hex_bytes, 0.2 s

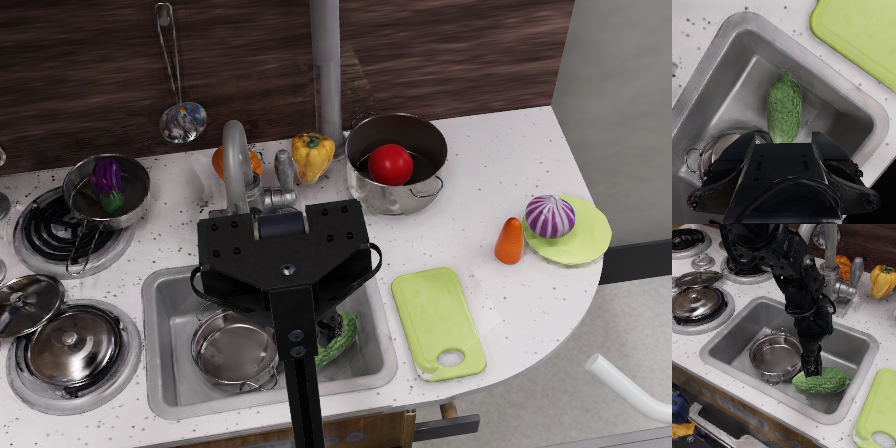R -29 832 555, 12 99 11, 71 -1 -70, 49. Camera 920, 0 78 63, 100 0 0

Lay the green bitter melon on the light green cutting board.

80A83086F7D27F481900A
